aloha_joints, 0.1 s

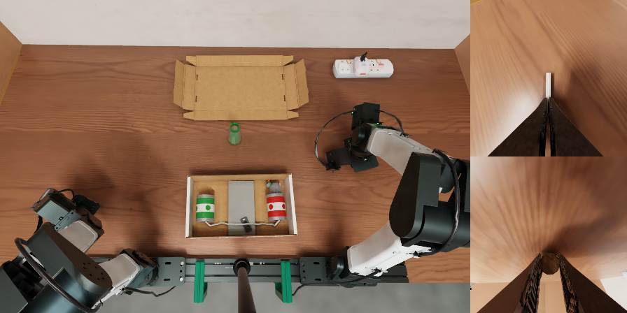R joints -9 108 57 -31 22 -112, 323 -369 17, 8 -39 -92, 98 19 0, 26. L joints 50 84 13 21 -7 -8, 164 490 14, 31 59 -75, 87 -48 -2, 6. Camera 65 30 790, 32 -1 -95, 0 -100 1
[0.866, 1.471, 0.235, 0.368, -0.118, -0.135, 0.06, -0.156, 1.887, 0.998, -0.536, 0.377, -1.963, 0.28]

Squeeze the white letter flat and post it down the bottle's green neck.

[0.867, 1.449, 0.243, 0.344, -0.115, -0.135, 0.00, -0.156, 1.877, 1.006, -0.550, 0.374, -1.961, 0.16]
